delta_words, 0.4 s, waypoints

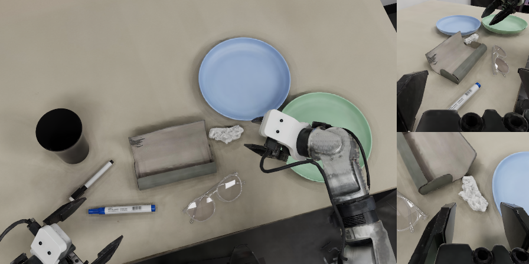R 104 868 315, -73 58 36, 32 -16 93, 42. L -162 806 143, 67 27 69, 72 -2 -70, 87. Camera 942, 0 94 35, 100 0 0

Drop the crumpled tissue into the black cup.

R left 8 down 7 away 3 tipnear 3 ccw 5 tipright 14 close 1 L left 7 up 12 near 7 tipaway 0
